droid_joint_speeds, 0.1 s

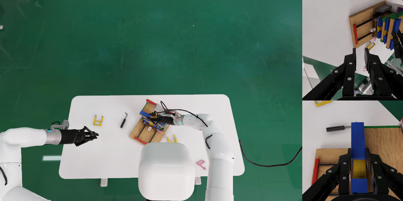R joints -78 77 84 19 -32 -53 6, 614 21 172, 34 67 -66, 89 -46 -1, 25. L joints 56 -20 -92 -58 -122 -83 52, 433 310 293, 31 -53 -79, 65 -49 58, 15. Camera 75 8 1393, 47 1 -88, 4 -100 1

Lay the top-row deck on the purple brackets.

[0.02, -0.09, -0.17, 0.33, 0.10, 0.24, 0.09, 0.64, 0.00, 0.00, 0.00, 0.00, 0.00, 0.00, 0.00, 0.84]
